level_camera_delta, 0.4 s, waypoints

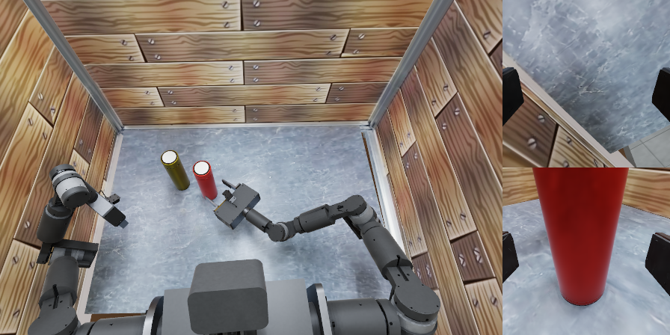R -145 1016 462, -73 26 63, 65 -1 76, 86. L -478 936 331, 1 100 -2, 81 -2 -58, 86. Camera 1117, -1 87 49, 100 1 0

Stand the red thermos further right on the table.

R461515536500499499500 L500500500500500500500
